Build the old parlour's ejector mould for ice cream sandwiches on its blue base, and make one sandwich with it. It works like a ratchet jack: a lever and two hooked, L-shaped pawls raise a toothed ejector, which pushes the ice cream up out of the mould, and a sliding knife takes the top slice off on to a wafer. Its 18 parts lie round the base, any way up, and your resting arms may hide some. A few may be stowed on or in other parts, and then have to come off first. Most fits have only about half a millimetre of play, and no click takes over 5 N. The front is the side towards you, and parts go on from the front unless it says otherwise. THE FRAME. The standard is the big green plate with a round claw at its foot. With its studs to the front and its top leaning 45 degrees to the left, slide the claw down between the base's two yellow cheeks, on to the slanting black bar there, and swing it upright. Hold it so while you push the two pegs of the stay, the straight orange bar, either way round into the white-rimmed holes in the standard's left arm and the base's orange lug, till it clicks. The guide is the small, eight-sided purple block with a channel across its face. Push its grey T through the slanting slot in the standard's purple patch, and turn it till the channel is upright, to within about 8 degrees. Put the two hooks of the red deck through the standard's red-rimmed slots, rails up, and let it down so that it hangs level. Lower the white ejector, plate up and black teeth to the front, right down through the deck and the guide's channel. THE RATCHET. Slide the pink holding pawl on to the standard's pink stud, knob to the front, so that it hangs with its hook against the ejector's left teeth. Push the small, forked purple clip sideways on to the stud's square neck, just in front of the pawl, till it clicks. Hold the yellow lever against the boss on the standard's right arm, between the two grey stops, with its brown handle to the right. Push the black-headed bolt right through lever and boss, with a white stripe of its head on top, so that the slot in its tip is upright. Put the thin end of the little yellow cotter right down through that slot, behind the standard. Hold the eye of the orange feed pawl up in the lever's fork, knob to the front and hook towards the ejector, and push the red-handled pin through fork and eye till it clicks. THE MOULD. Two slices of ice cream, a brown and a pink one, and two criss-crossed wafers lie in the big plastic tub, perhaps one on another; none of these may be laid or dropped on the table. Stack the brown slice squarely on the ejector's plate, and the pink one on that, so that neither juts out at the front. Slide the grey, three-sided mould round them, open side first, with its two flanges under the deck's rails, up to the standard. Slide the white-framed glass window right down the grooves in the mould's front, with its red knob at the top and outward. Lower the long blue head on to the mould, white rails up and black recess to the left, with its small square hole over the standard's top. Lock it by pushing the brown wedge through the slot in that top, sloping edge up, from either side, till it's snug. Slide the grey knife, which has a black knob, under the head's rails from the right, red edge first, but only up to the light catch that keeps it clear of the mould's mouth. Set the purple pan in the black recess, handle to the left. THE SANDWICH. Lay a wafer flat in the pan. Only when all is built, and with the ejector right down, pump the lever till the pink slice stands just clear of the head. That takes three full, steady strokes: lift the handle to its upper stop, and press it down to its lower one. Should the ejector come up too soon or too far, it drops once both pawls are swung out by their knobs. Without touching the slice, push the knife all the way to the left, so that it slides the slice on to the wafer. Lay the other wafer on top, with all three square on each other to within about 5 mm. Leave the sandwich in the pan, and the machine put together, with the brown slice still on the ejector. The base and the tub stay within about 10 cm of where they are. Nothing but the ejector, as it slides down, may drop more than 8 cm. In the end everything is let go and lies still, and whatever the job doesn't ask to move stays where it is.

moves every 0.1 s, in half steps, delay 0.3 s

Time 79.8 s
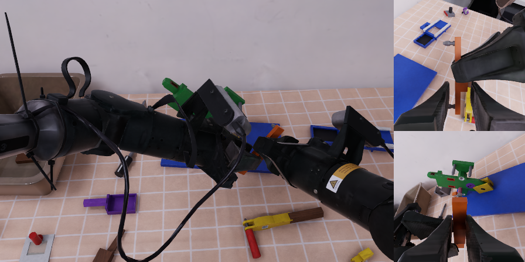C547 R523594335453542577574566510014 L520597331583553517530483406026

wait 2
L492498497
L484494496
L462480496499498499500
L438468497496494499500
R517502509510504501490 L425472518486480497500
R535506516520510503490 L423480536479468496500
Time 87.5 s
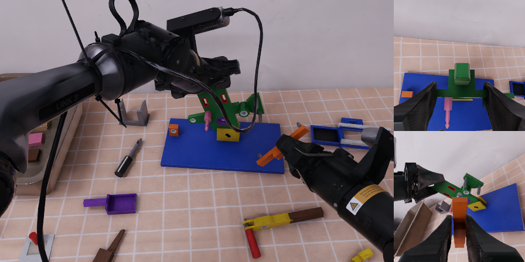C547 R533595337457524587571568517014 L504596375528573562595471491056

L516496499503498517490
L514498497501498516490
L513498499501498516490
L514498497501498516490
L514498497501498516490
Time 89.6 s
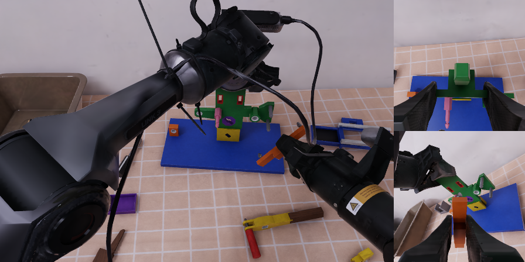C547 R532595337457524587571568517014 L514594374505576565600501491056

R379508571503502511490
R381512564503504511490
R399520560501512510490
R412524559503518509490
R436530558503526506490
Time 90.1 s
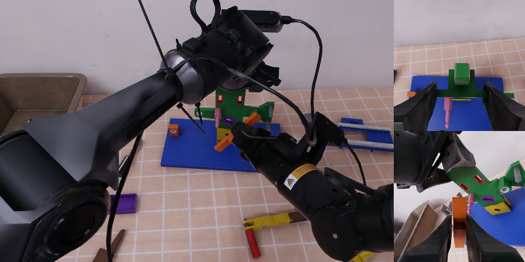C547 R513598348455522586569570518014 L514594374505576565600500492056

R454536556503532503490
R470542546500534500490
R476546538497534500490
R481546530496530499490
R484544527494526500490
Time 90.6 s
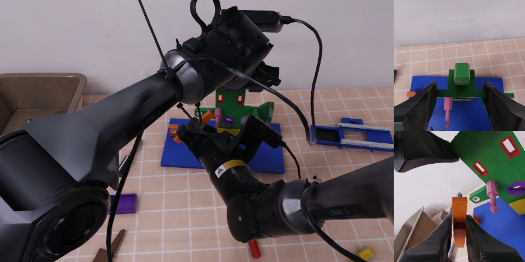C547 R497607359466520592569572509014 L514594374505576565600500492056

R491530531496520499490
R496518538497514500490
R498504530499508501490
R500496520
R501496513
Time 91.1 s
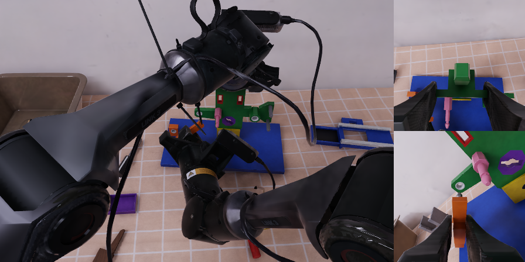C547 R493618365484524596571570495014 L514594374505576565600500492056

R500496508
R499496507
R500494506
R500494506
R501496504
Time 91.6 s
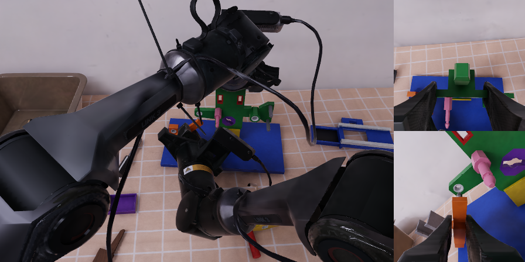C547 R493619367486524596571570493014 L514594374505576565600500492056

R500496503
R500496500
R500496500
R499496499
hold
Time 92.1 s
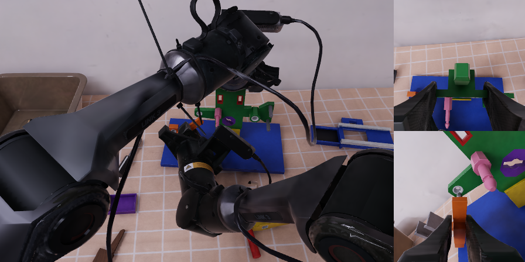C547 R493619368486525596570571492014 L514594374505576564600500492056

hold
hold
R500496503
R500496506503498500490
R500496506
R500496506
R499496504
R497496503
R496496501
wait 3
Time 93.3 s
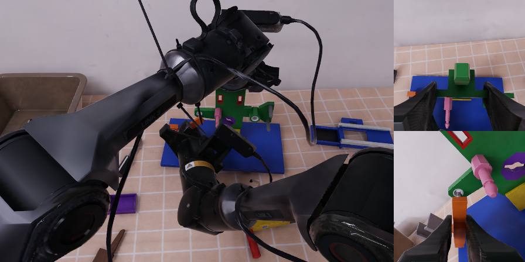C547 R493618369486524596570571493014 L514594373505576564600500492056

hold
R500502500
R500502503
R500502503
R501502504
R503506509
R503506511
R501506510
R504506510
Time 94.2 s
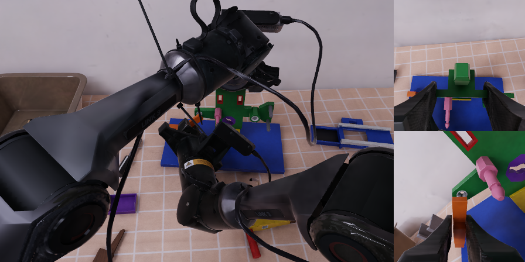C547 R493617369485523596570571494014 L514594373505576564600500492056

R504506510
R506502509
R506500509
R504502507
R504500507
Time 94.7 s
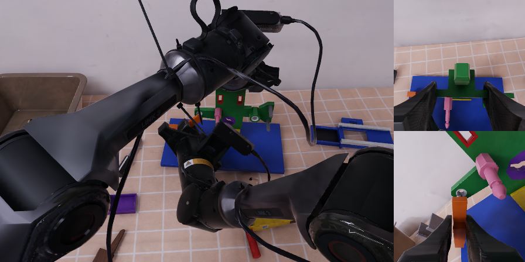C547 R492618370485524596570571493014 L514594373505576565600501491056

R503500506
hold
hold
hold
R501498501
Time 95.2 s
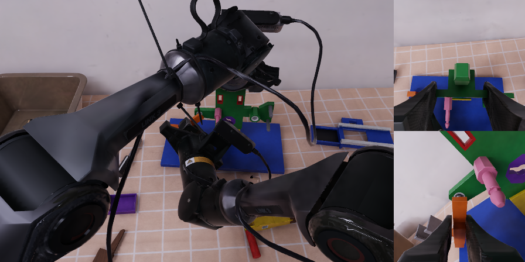C547 R493618371485524596570571493014 L514594373505576564600500492056

R503498506
R504498510
R503498514
R500500500
R500500500
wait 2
R503498500
R508494503503502500490
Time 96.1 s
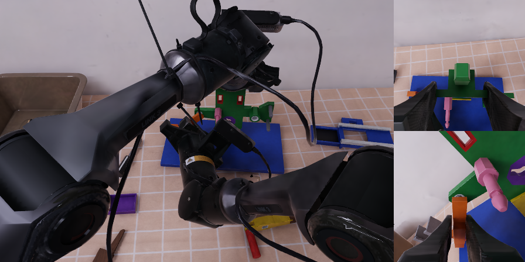C547 R493618371485524596570571493014 L514594373505576564600501492056

R511492506
R514490509503506500490
R516490507503506500490
R514490506
R514490506
R514490506
R516490507
R516490507
R513490507
R513492507
R513492507
R511492506
R511492506
R513492507
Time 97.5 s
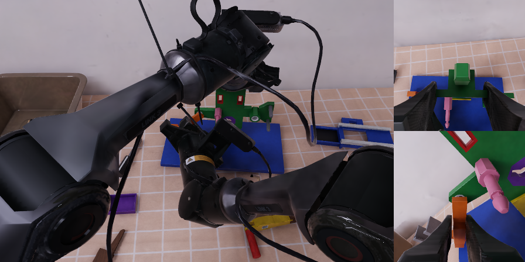C547 R493618372485523596571570494014 L514594373505576565600501491056

R515492510504504501490
R514492509
R514492509
R514492509
R514492509
R514492509
R514492509
R513492507
R513492507
R513492507
R514492509
R513494510
R514494511
R514494511
R514494511
R515494510
R515494510
R515494510
R514494509
R514494509
R515494510
R515494510
R514494509
R514496509
R514498509
R515496510
R517496509
R517494509
R517492509
R515492510
R514492509
R513492510
R511492509
R511494509
R511496509
R513496510
R515498510
R514496509
R514494509
R514494509
R514494509
R514494509
R514494509
R514494509
R514494509
R514494509
R514494509
R514494509
R514494509
R515494510
R515494513
R515494513
R514494511
R515494513
R515494513
R514494511
R514494511
R515494513
R515494513
R514494511
R514494511
R515494513503504500490
R515494513
R515494513
R515494513
R515494513
R515496513
R515494513
R515494513
R515494513
R515494513
R515494513
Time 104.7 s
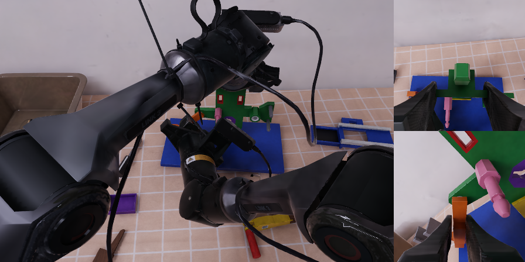C547 R493618372485523596571570494014 L514594373505576565600501491056

R514494511
R514496511
R514498511
R517496511
R518496510
R518494510
R517494509
R515492510
R515492510
R514494509
R513494510
R513496510
R513496510
R513498510
R515498510
R515496510
R515494510
R515494510
R515494510
R515496510
R515496510
R515494510
R515496510
R515496510
R515496510
R515494510
R515494510
R514496511
R514498511501504499490
R514496511
R514496511
R514496511
R514496511
R514498511
R514496511
R514496511
R514498511
R514498511
R514496511
R514496511
R514498511
R514498511
R514498511
R514496511
R513496513
R514498511
R514498511
R514498511
R514498511
R514498511
R514496511
R514500511
R514500511
R515500513
R517498511
R517496511
R517496511
R514496511
R514494511
R513496513
R511496511
R511498511
R511500511
R513500510
R514500511
R514498511
R514498511
R514498511
R514498511
R513498510
R513498510
R514498511
R514498511
R513498510
R514498511
R514498511
R513498510
R514498511
R513498513
R513496513
R513496513
R513496513
R513496513
R513496513
R513496513
R514498511
R511498511
R513496513
R513496513
R513500513
R513500513
R514500511
R517498511
R517496511
R517496511
R514494511
R513494513
R511494511
R508496511
R510498513
R510500513
R511500511
R514500511
R514498511
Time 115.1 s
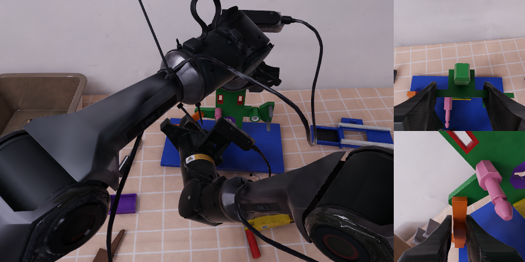C547 R493618373486522596571570494014 L514594373505576565600501491056

R513496510
R513498510
R513498510
R514498511
R514498511
R514498511
R514498511
R514498511
R513498510
R514498511
R513498510
R500500500500500500490
R487504490497496500490
R490504490497496500514 L500498500500500500514
R492504491497498500506 L500498500500500500509
R490506493
R472518483492490500500 L504494504
R470520481492490500500 L506492506504504501500
R470520481492490500500 L506492506504504501500
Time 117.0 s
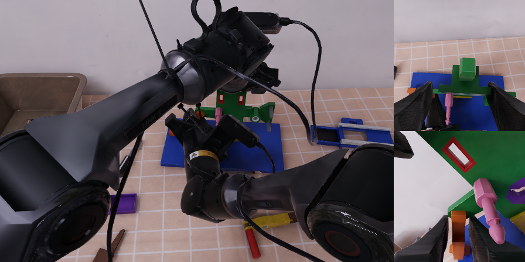C547 R496616375489519598571570494021 L513595373504577563600500494066

R473520481492490500500 L504492504
R475518483492492500500 L504490504
R479516484493492501500 L504490504
R486510474494494500500 L501480496
R495504466 L500472486
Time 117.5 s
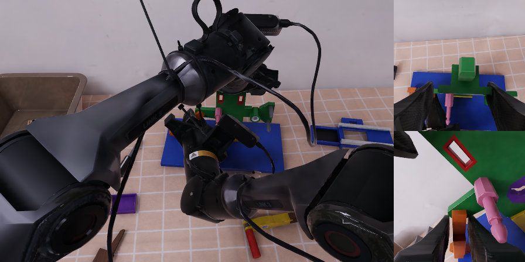C547 R496617374488520597571570494020 L513596373504578563600501493065

R500498463 L500466477
R504494465 L497466475
R509492472 L493474476
R510490476 L489482477
R509492480 L487488479
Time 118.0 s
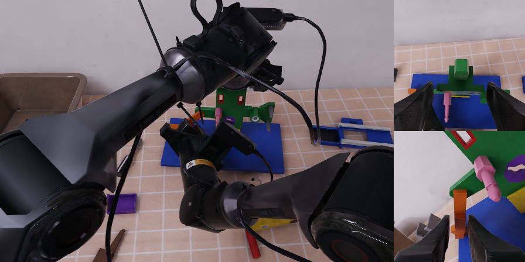C547 R493618369485524596571570494020 L515592371506576565600500491065

R509492483 L487490482
R509494483 L489490483
R509494483 L489488483
R509494486 L489492483
R506496492 L490496487
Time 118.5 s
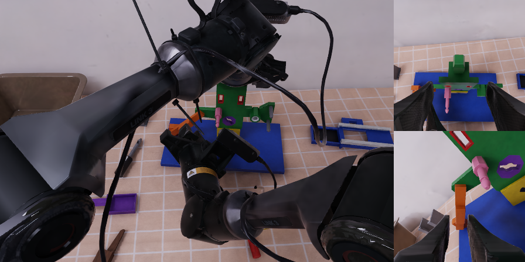C547 R494617364485524596571570494020 L515587368506576565600500490065

R506496497 L490500490
R506498500 L490502493
R506498500 L490502493
R506498500 L490500493
R504498499 L492500494
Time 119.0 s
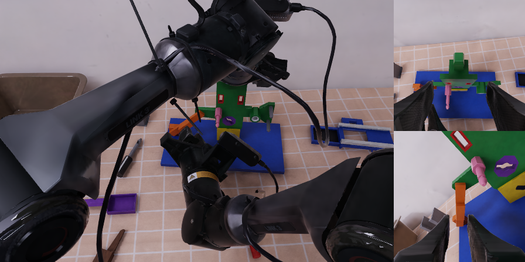C547 R494616362485524596571570494020 L514586367506576565600500490065

L494500497
hold
hold
hold
R497510500493498507528 L492490491501500490536
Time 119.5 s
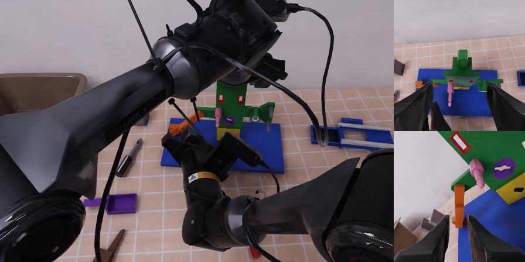C547 R495616362486523596571570494020 L513586366505576564600501492065

R497520500486496511528 L482480482503500480536
R489526483476490513516 L469468460506500460522
R480528466472484511500 L461462446507498448500
R479518453475480506500 L447468426506496438500
R478508443479478501500 L441476412505494434500
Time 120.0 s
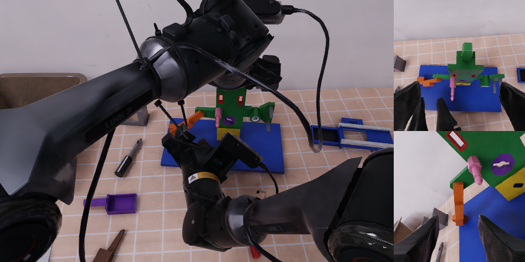C547 R494617361484526595568572492046 L511585363508576564600497492099

R486488446483474497500 L462484442503496452500
R492472452489470494500 L487488476503496472500
R516448462490460484500 L503490500504498487500
R538432471493450476500 L504496504501500493500
R572436468493442459500 L504496504
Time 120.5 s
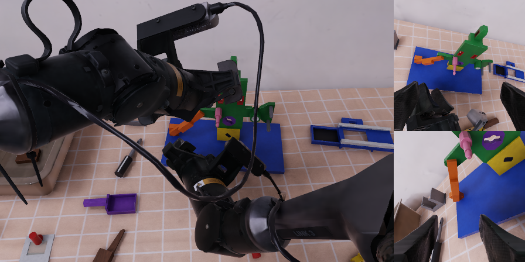C547 R493617351472539588567573488047 L500580347530568567593464495100

R595446460495438446500 L504496507
R608478467492444435500 L503496506
R618502479491452431500 L501498504
R617522511488468436500
R619530532486482443500
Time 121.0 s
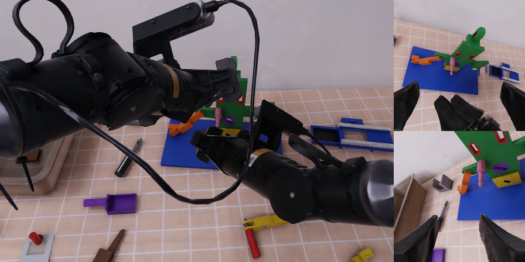C547 R505603345454551572580559510047 L500580347532566567592460495100

R611526550489492455500
R607518557490500462500
R601520554490504467500
R597524547490506470500
R592524539490506473500
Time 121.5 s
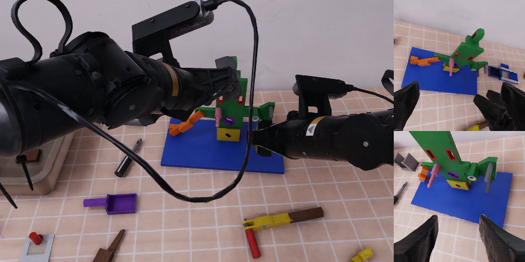C547 R529605348465571561594528521047 L500579348533566567591460495100

R590522534489506477500
R596522532487506476500
R606520530486508474500
R626522528485510470500
R646522525482512467500
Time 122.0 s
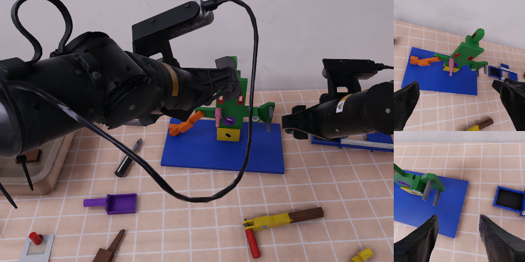C547 R547607357480579558598513515047 L500579348533566567591460495100

R664522518478514466500
R674520511476514465500
R678518498475516466500
R678516487473516467500
R678514478473520470500
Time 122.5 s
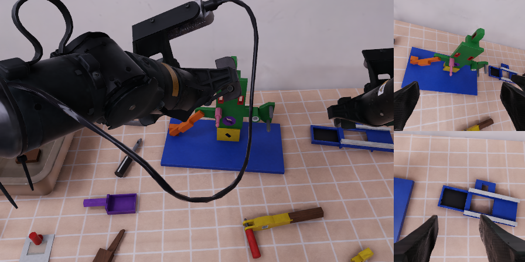C547 R574609363500586552600496506047 L500579348533566567591460495100

R678514473472522472500
R673520470470522476500
R667524467470522479500
R650538467466518483500
R636550467462516487500
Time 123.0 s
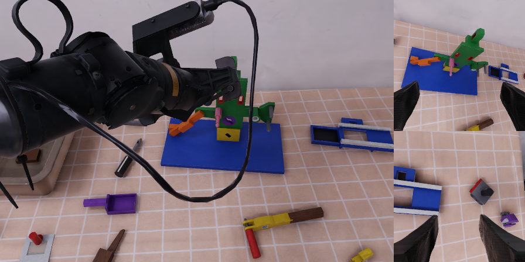C547 R609610361524590537597477494047 L500579348533566567591460495100

R588540475469508491500
R547524482480504494500
R518512490489500497500
R511506494494500497500
R511506494
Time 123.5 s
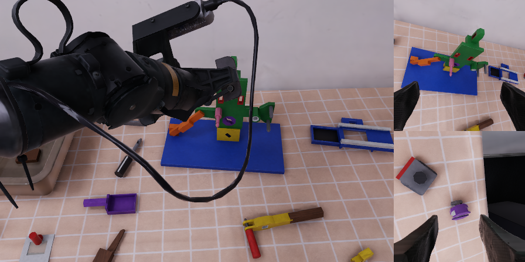C547 R634617356535592517594467489047 L500579348533566567591460495100

R510506493494502497500
R509506494
R507504496
R504502499
hold
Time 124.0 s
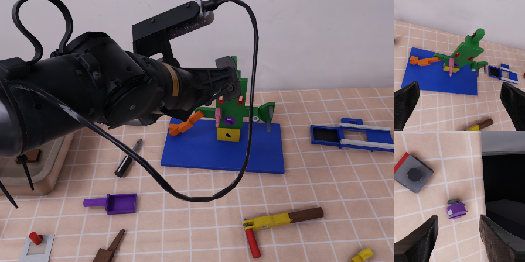C547 R635617355536592515593466490047 L500579348533566567591460495100

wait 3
R503516497490500507500
R507532496480500511500
R509542494476500515500
R503542492477500514500
R499536493483498514500
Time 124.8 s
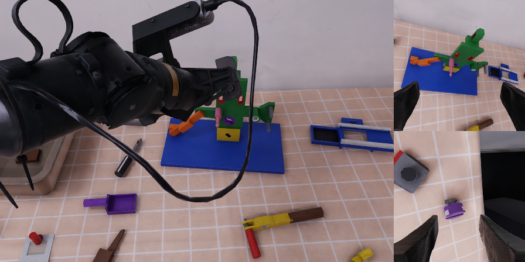C547 R637619355536593511593465490047 L500579348533566567591460495100

R497528497486498511500
R496518499491498508500
R496516499493500507500
R496516499496500507500
R496518499494500508500
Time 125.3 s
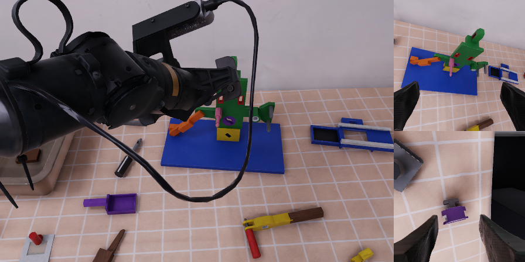C547 R639626354529596498595471495047 L500579348533566567591460495100

R496518499494498508500
R496516499496498507500
R494510500
R493504501
R493502501
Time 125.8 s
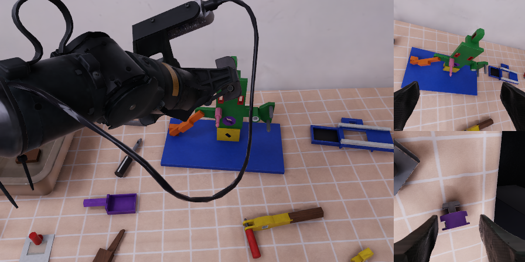C547 R640629354527596494596473496047 L500579348533566567591460495100

R493500501
R492502500500500503474
R493502501500500503474
R494500500499500501486
R496500501499500501488
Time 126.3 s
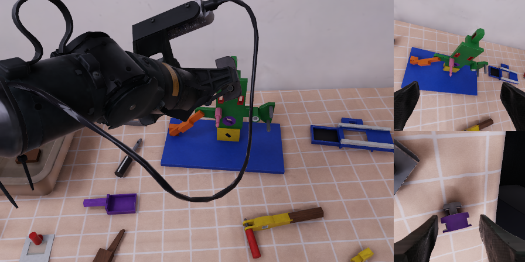C547 R640630354526596494597474496042 L500579348533566567591460495100

R497500500500500500488
R499500501500498500488
hold
hold
hold
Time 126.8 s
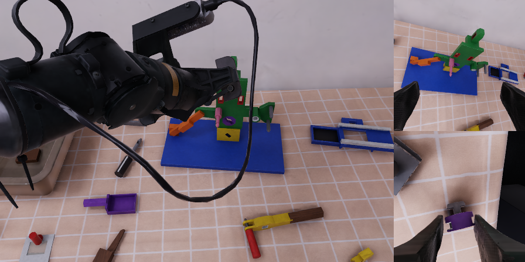C547 R639630354525597493597475496035 L500579348533566567591460495100

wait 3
R500488500506500497490 L489502506497500503500
R500476500510500496490 L477504511496502507500
R493454504523498489490 L457508517490506513500
R487432513534498480490 L442512518483510517500
R469432525535494482490 L442510515480518517500
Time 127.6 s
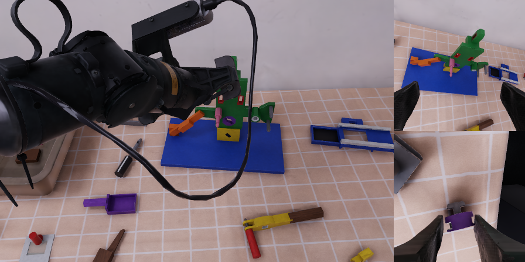C547 R639630353525597493597475497035 L499579348533566567591460495100

R450442532531488486490 L448506510479524513500
R433464535518484493490 L463496503484532507500
R426480531509482497490 L473488501489538500500
R425486526503482500490 L483472500497544494500
R425488524501482501490 L490460501503548489500
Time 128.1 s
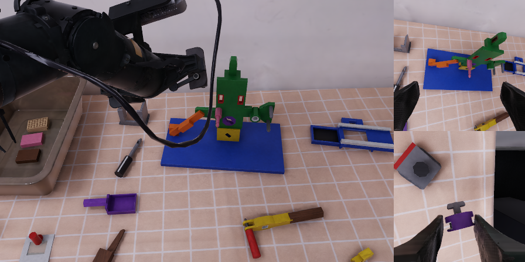C547 R632621356531594511595469496035 L488580353533575557594467490100

R419488521500480503490 L496442501514552483500
R412488516499480504490 L499428504523554480500
R402488512497478506490 L503448500517538486500
R395488511497478506490 L507472496509522492500
R388486506499476507490 L507494490500510497500
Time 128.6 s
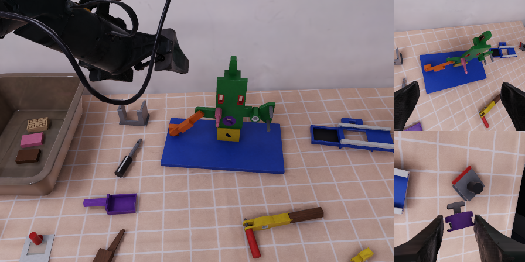C547 R615620361528595516595470510035 L484572355553571546584461463100

R387486502499476507490 L507502490496506499500
R387486496497476506490 L504502493
R385488492496474507490 L504502493
R383488484494474506490 L503502494
R381488479494472506490 L501500496
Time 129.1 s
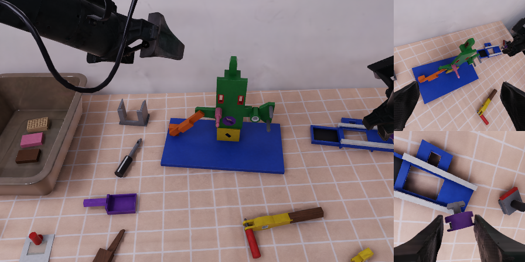C547 R592619363521596518593475527035 L484567356562566543577460450100

R377486472494470506490
R372486467496470507490
R372486458493468507490
R373486454493468507490
R380486447493470507490
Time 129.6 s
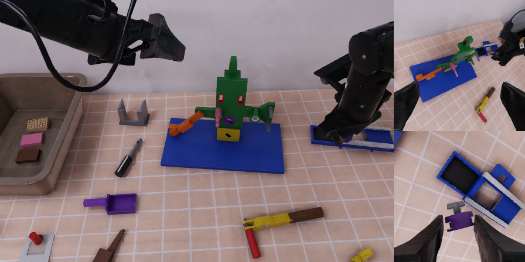C547 R567618360514598517586480547035 L484567355562566542576459450100

R387484446494470506490
R397484444494472506490
R407486443493474504490
R418490446494474503490
R427492451497474500490
